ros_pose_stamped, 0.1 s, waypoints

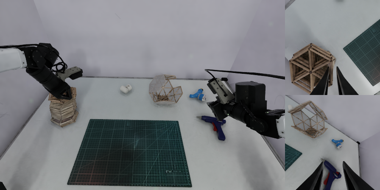R 384 -295 156, 86 16 -49, 38 -84 39, 45. L 404 332 145, 29 -20 -94, -63 -78 -3, 18. Camera -86 4 589, 76 0 -65, 2 -100 2
right_pose: {position: {x: 0.3840, y: -0.2951, z: 0.1560}, orientation: {x: 0.818, y: 0.276, z: 0.499, w: 0.071}}
right_gripper: {position: 0.0447}
left_pose: {position: {x: 0.4037, y: 0.3315, z: 0.1455}, orientation: {x: 0.927, y: -0.330, z: 0.171, w: 0.047}}
left_gripper: {position: 0.0180}

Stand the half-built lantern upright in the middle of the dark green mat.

right_pose: {position: {x: 0.4147, y: -0.2615, z: 0.1778}, orientation: {x: 0.763, y: 0.440, z: 0.464, w: 0.089}}
right_gripper: {position: 0.0443}
left_pose: {position: {x: 0.4048, y: 0.3319, z: 0.1706}, orientation: {x: 0.926, y: -0.330, z: 0.180, w: 0.044}}
left_gripper: {position: 0.0186}
